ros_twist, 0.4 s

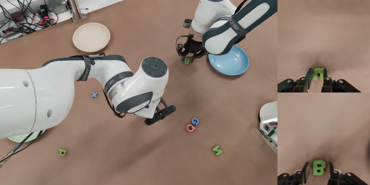R 435 -369 18, 0 1 -100, -61 -79 0, 39. L 298 -47 21, -2 1 -100, -2 100 1, 22. Camera 89 106 759, 37 -21 -91, -48 -88 1

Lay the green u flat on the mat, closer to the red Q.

right_twist: {linear: {x: -0.001, y: 0.000, z: -0.001}, angular: {x: 0.00, y: 0.00, z: 0.00}}
right_gripper: {position: 0.036}
left_twist: {linear: {x: 0.000, y: 0.000, z: 0.000}, angular: {x: 0.00, y: 0.00, z: 0.00}}
left_gripper: {position: 0.004}
